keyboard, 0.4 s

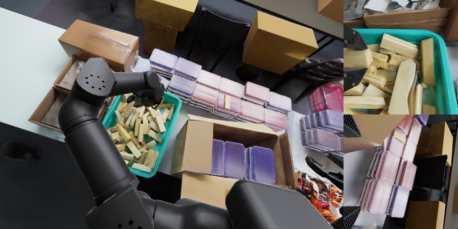R 722 555 68, -6 60 80, 100 -1 9, 108. L -97 799 353, -52 84 15, 80 54 -26, 34. Camera 916, 15 93 34, 99 -16 0

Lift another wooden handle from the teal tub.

L> d18 r31 s7 x34
